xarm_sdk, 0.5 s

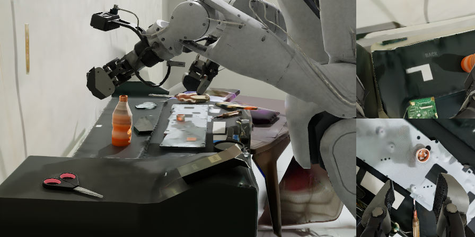R 297 -115 144, 39 31 -86, 62 -78 0, 49. L 457 241 241, 81 -12 -58, -16 -99 -2, 121. Camera 165 1321 511, 12 -95 -30, -99 -12 0
right.set_servo_cartesian([297.1, -115.0, 143.7, -179.9, -30.2, 38.5])
right.set_gripper_position(343)
left.set_servo_cartesian([457.4, 241.2, 241.3, -178.5, -54.5, -10.5])
left.set_gripper_position(850)

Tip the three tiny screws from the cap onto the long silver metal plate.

right.set_servo_cartesian([318.9, -110.2, 106.0, -179.9, -30.1, 38.5])
right.set_gripper_position(341)
